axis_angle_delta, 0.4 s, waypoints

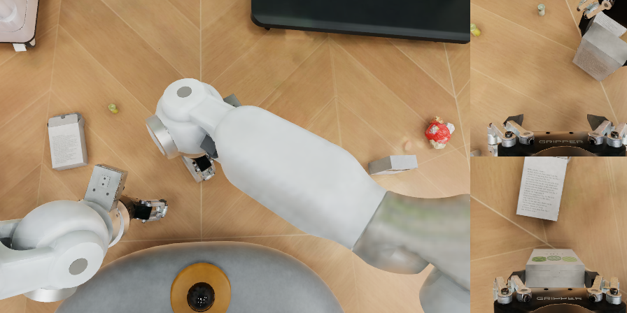R 445 7 105, -1 0 -100, -85 -52 1, 74. L 371 120 119, 29 -12 -95, -34 -94 1, 89. Camera 306 -3 776, 21 -12 -97, -5 -99 11

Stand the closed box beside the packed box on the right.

right position: 0.5 -2.4 8.0; rotation: 0.02 -0.07 1.00 8.6; gripper: 6.9
left position: -0.1 -0.4 -0.2; rotation: -0.49 0.41 0.77 3.0; gripper: 9.0
